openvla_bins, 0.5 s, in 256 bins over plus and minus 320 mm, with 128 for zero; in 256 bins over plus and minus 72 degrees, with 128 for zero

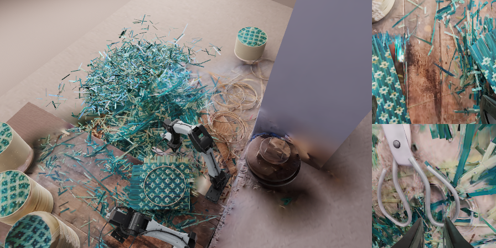R -72 168 1896, -6 68 73, 58 -57 58, 21. L -293 472 1351, -41 30 86, 51 -71 49, 98. Camera 1751, 0 -54 -84

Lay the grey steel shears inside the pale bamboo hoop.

128 129 129 128 128 128 57 128 128 128 128 128 128 255
